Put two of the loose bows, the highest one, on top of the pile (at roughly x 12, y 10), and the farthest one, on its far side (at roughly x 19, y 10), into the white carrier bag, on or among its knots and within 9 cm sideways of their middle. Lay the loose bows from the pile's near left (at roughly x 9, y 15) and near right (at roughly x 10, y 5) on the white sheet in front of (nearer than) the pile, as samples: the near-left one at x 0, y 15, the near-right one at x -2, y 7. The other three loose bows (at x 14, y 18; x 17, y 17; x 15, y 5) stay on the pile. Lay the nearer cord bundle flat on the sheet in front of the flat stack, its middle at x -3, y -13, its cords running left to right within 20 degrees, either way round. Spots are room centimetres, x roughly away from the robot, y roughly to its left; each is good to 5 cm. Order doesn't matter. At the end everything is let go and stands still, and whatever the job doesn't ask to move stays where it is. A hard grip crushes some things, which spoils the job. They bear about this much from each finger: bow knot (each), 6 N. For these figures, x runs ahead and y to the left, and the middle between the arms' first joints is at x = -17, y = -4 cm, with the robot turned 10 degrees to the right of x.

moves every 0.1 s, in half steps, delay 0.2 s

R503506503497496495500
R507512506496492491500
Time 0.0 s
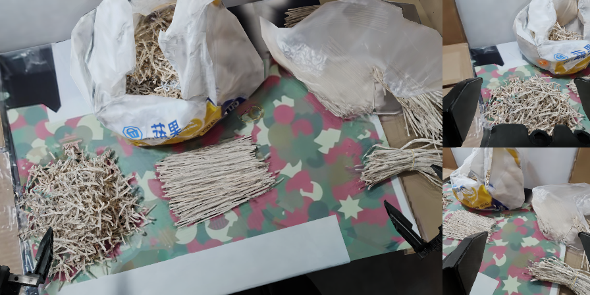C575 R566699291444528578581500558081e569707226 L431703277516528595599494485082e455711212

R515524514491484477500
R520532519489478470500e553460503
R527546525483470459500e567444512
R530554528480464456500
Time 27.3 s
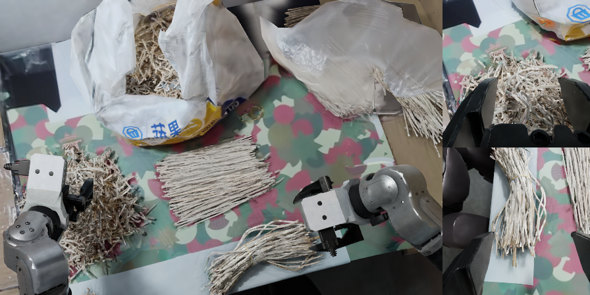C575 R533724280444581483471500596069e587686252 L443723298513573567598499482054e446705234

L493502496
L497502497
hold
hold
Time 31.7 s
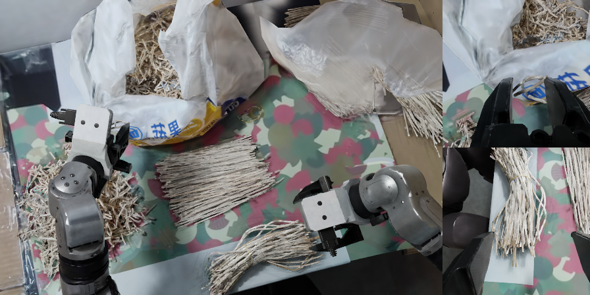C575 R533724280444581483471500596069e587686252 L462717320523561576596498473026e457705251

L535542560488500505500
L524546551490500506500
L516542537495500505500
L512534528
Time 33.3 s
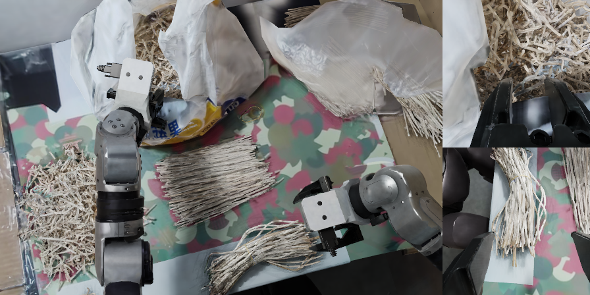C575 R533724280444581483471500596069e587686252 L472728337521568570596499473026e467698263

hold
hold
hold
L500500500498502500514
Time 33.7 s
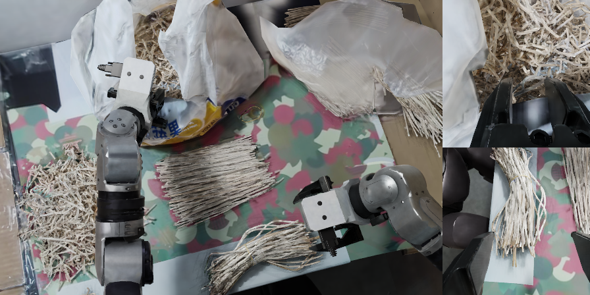C575 R533724280444581483471500596069e587686252 L472728337521568570596499472026e467698263

L500500500498502500513
L498502500498500500507
L496504499
L496502499
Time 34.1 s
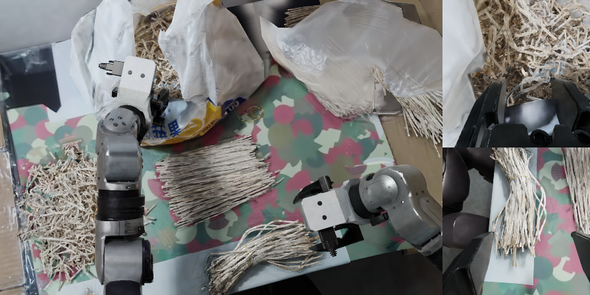C575 R533724280444581483471500596069e587686252 L473727338521568570596499472038e467697263

hold
L496492493
L493482486
L487464468504500499500
L484454455509502498500
L484450440508510502500
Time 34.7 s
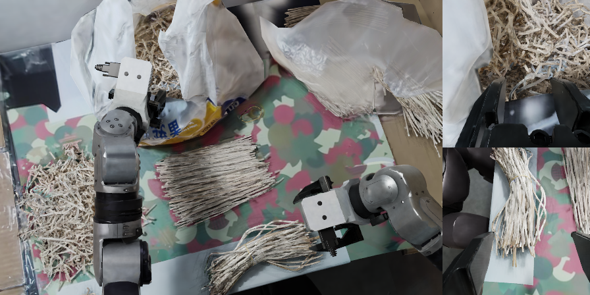C575 R533724280444581483471500596069e587686252 L471725335521568570596499473038e465699261

L488450433507518506500
L496470431499532512500
L506488432492542517500
L513506437482552524500
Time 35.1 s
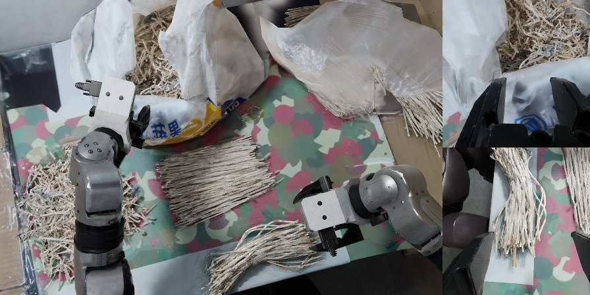C575 R533724280444581483471500596069e587686252 L466718326523566572594503467038e459701256

L519518441474556529500
L520522445472560532500
L518524445472560532500
L513526446470558532500
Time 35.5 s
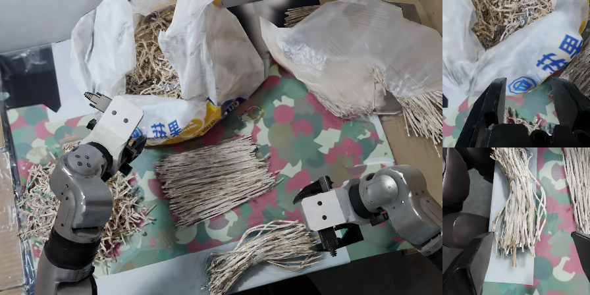C575 R533724280444581483471500596069e587686252 L467718314531579553575514436038e447694253

L509526445469558534500
L507524446469558534500
L505526446471556534500
L498524448475556535500
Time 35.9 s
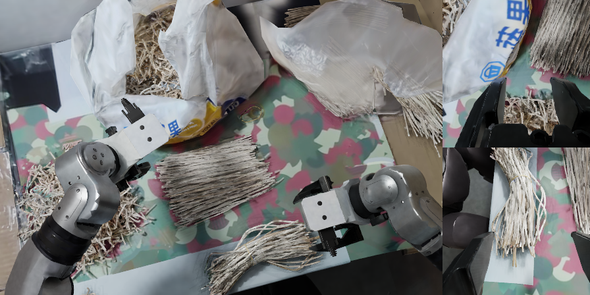C575 R533724280444581483471500596069e587686252 L470722304528593525543512410038e443686254

L496522450476556537500
L493522451485556537500
L491524453490556539500e495466505
L489526454499558537500e490466498
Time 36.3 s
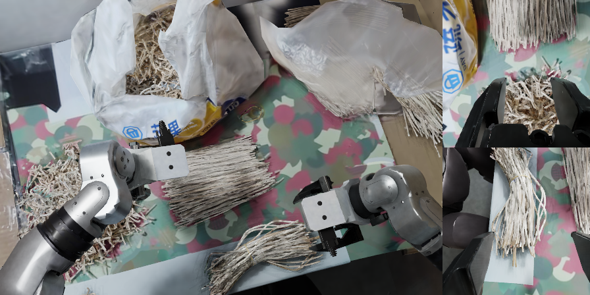C575 R533724280444581483471500596069e587686252 L471725296514599506511504401038e442681255

L487528453502560535500
L491532454501554529500
L489522469508548527500
L492514482509534521505
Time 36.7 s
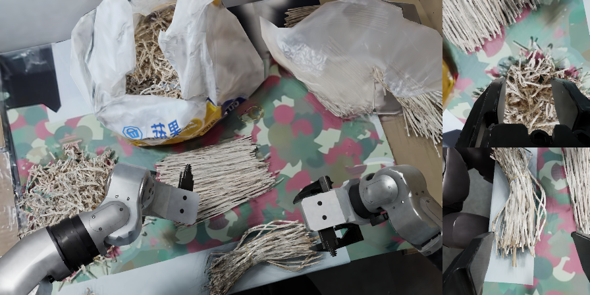C575 R533724280444581483471500596069e587686252 L468731286490600502470499405038e441676255

L492508490509524515505e500484502
L496502501506510508500e501486504
L498502501
L498504500
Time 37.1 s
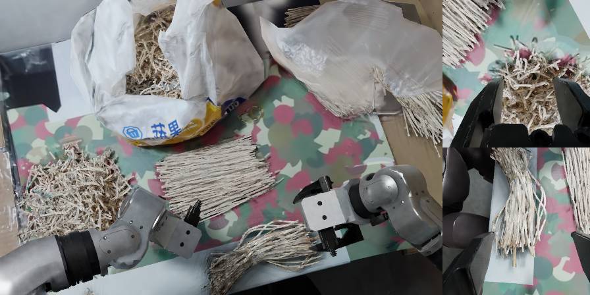C575 R533724280444581483471500596069e587686252 L467732283481598509452499412042e441675255

L501500504
L501500504
L501500504
L501498506
L501498506
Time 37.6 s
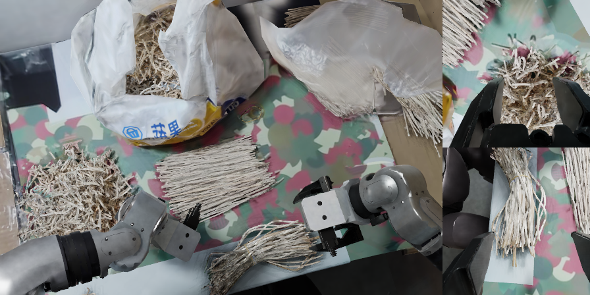C575 R533724280444581483471500596069e587686252 L467733282480598508453498412042e441675255

hold
hold
hold
L496510501503506505495
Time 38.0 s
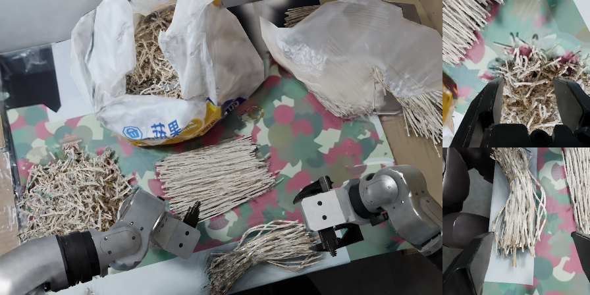C575 R533724280444581483471500596069e587686252 L467733283481598509454499411042e441675255

L493522504506510510495
L484540506510516517495
L477550509515520524500
L477544509512514519500
L480534507509510513500
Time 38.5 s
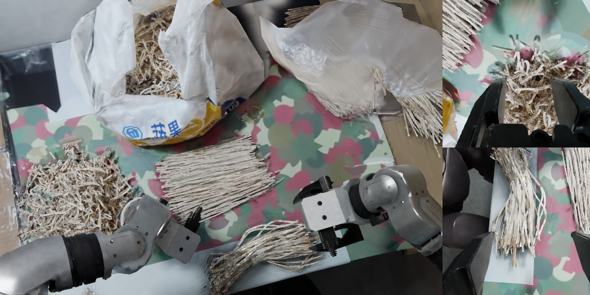C575 R533724280444581483471500596069e587686252 L466738284475596515447499415037e442677256

L484524504504504507500
L491518504
L493510502
L494504501
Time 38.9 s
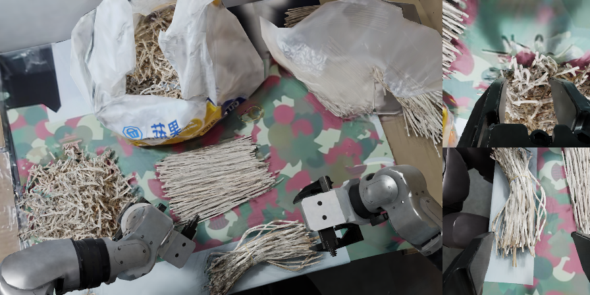C575 R533724280444581483471500596069e587686252 L464743285471594519444500417036e443680256

L497502497500500502495
L497502497500500500495
L497502497500500500495
L499500498500502500495
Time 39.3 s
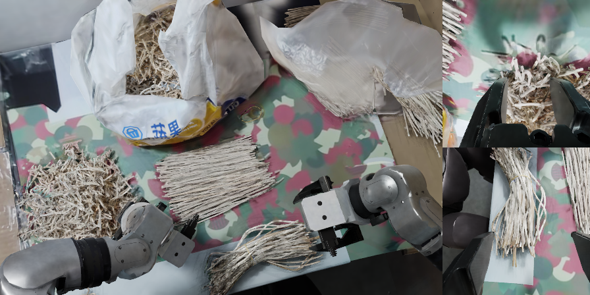C575 R533724280444581483471500596069e587686252 L463744285471594519444500417033e443680256

L498500500500502502495
L498500500500502502495
L498500500500500500495
hold
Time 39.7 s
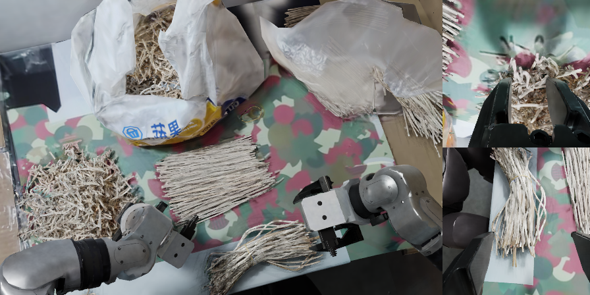C575 R533724280444581483471500596069e587686252 L463744285471594519444499417027e443680256

hold
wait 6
L503490497500498500495
L506482493498498500509
L507474479497488495500
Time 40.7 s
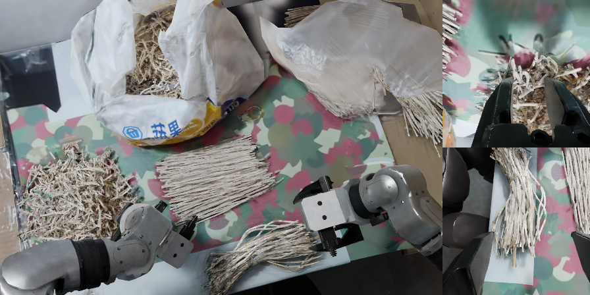C575 R533724280444581483471500596069e587686252 L463744285471594520444500417025e442680256

L508474467497480489500
L511476445494468482500
L515482430492458475500
L516494417488452472500
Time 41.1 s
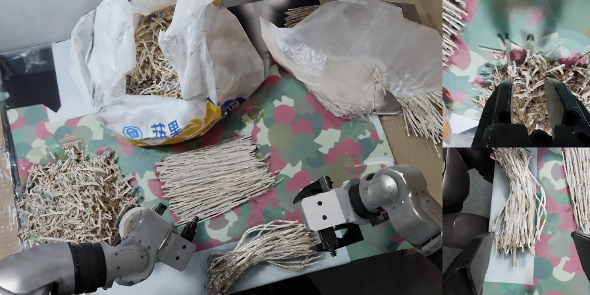C575 R533724280444581483471500596069e587686252 L464739281473595516450501413025e441679254

L515506415489448470500
L514518425492456475500
L513524437497464481500
L512526458498480489500
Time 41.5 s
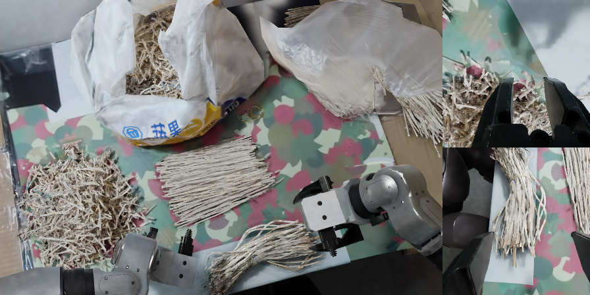C575 R533724280444581483471500596069e587686252 L466740266486599503477499403025e438683248

L507528471499488494500
L505520489
L504516493
L502508499
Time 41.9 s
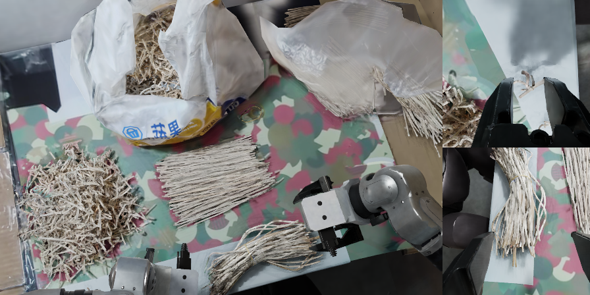C575 R533724280444581483471500596069e587686252 L468745258493600499491498400025e437688242

L503506497
L501504494
L501502496
L503502495
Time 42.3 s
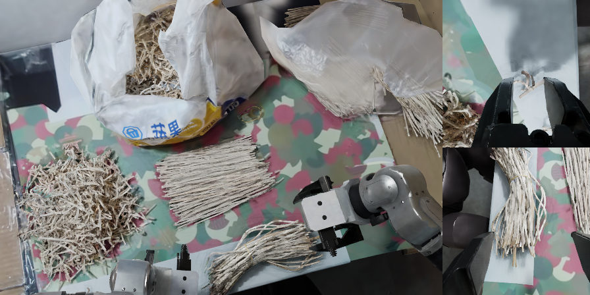C575 R533724280444581483471500596069e587686252 L468745259493600500492500400025e437689242

L503502495
L501502494
L501502494
hold
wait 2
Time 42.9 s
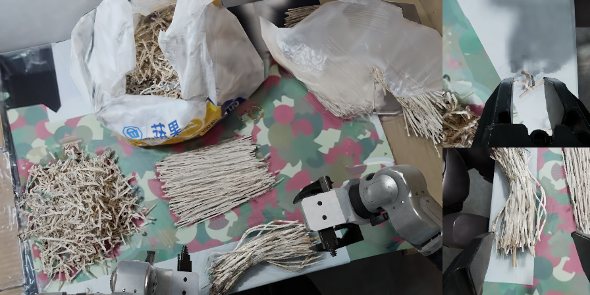C575 R533724280444581483471500596069e587686252 L468746258493600500491499400025e437689242

L500500500500500500514
L500500500500500500514
L500500500500500500508
hold
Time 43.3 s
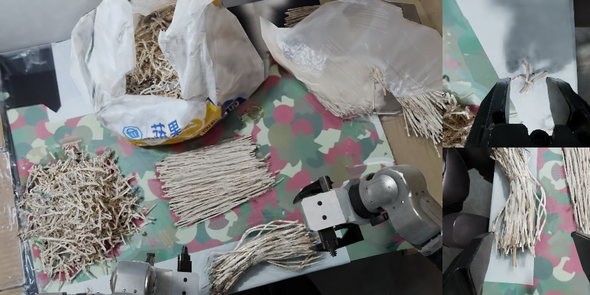C575 R533724280444581483471500596069e587686252 L468746258493600500491499400037e437689242

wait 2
L499490504
L497478505499500496500
L491458512499500487500
L487444519497500479500
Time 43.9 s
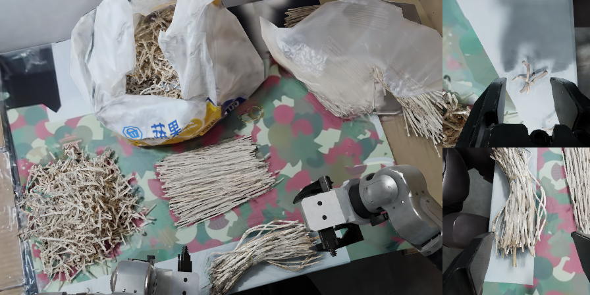C575 R533724280444581483471500596069e587686252 L468745258493600500491500400038e437688241

L490436524497502470500
L493434529498502467500
L495444528499502469500
L500456527500502473500
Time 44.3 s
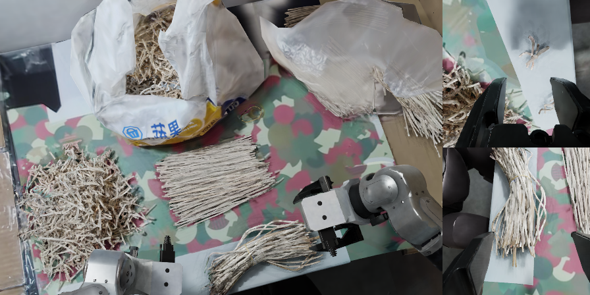C575 R533724280444581483471500596069e587686252 L464735261506600497492498400038e432679234

L502474517502500484500
L502486511502498492500
L499494506
L497496505
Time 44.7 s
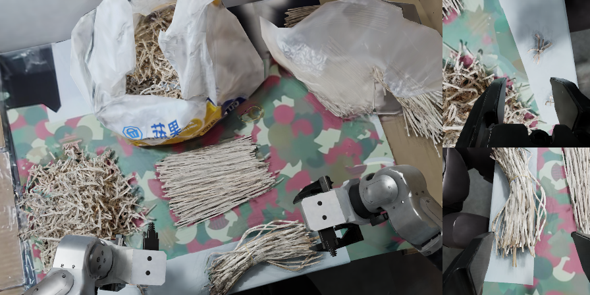C575 R533724280444581483471500596069e587686252 L464730263516599497490498401038e431673229

L497496505
L497496505
L497498503
L497498503
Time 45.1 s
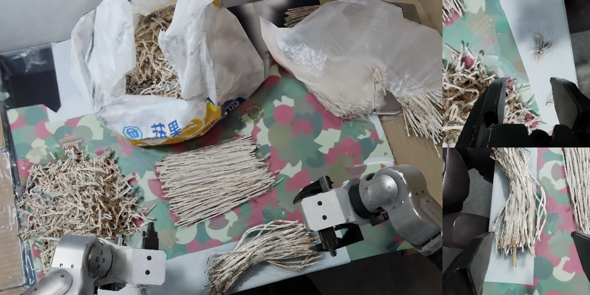C575 R533724280444581483471500596069e587686252 L464730264517599497491499400038e431673229

hold
hold
hold
hold
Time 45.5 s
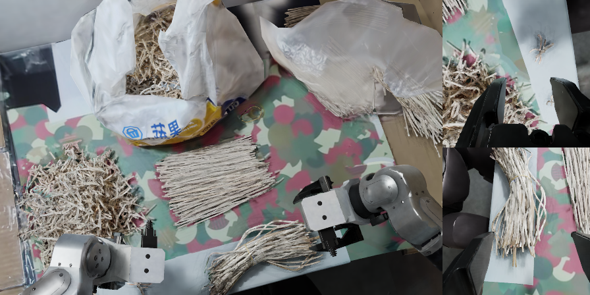C575 R533724280444581483471500596069e587686252 L463730264517599497491499400038e431673229

hold
hold
hold
hold
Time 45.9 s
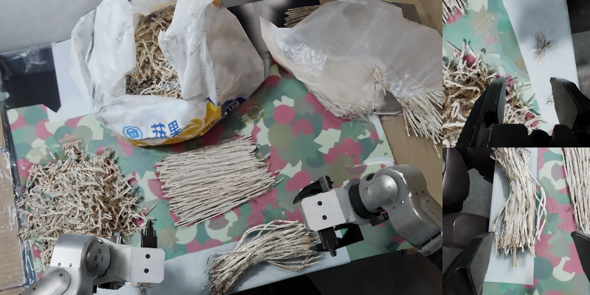C575 R533724280444581483471500596069e587686252 L463730264517599497491499400038e431673229

hold
hold
hold
hold
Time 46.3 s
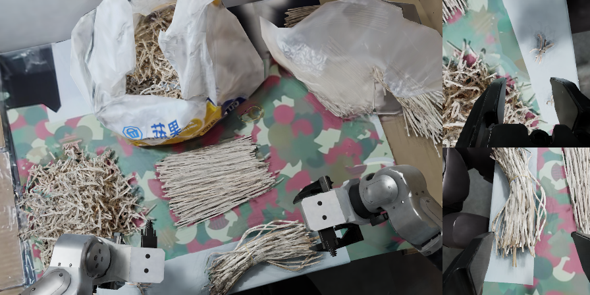C575 R533724280444581483471500596069e587686252 L463730264517599498491499400038e431673229

hold
hold
hold
hold
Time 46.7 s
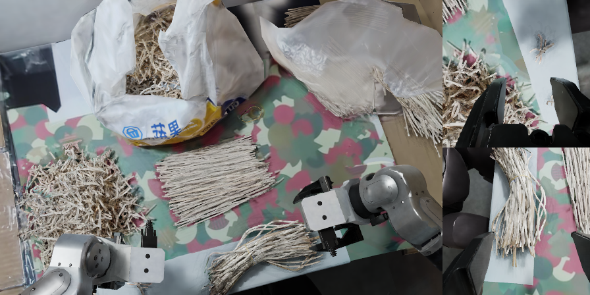C575 R533724280444581483471500596069e587686252 L463729264517599498491499400038e431673229

done
